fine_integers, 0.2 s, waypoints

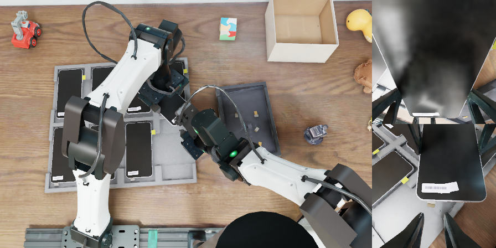R 285 27 76, 51 51 -69, 71 -71 0, 25. L 362 78 92, -14 -10 -98, 71 -71 -3, 76. Camera 18 15 885, 33 1 -94, 0 -100 -2
28520,2688,7583,-24418,-10163,-10393,2545,36155,7801,9178,28560,11854,-2624,7619

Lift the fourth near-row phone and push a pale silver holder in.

28546,2708,7573,-24360,-10194,-10395,2576,36280,7743,9161,28538,11889,-2615,6038
